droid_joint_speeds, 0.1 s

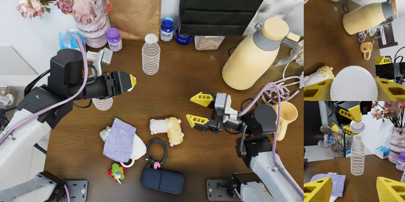R joints 7 55 19 38 -67 0, 223 -132 242, 29 96 2, 96 -29 3, 50. L joints -27 74 65 -24 36 -47, 286 54 279, 34 -83 -44, -20 -52 83, 42. Camera 1 1 852, 37 -2 -93, -1 -100 2

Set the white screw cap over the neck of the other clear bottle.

[0.01, -0.02, -0.01, -0.02, 0.04, 0.00, 0.47, 0.13, 0.13, 0.75, -1.16, -0.71, 0.93, 0.60]
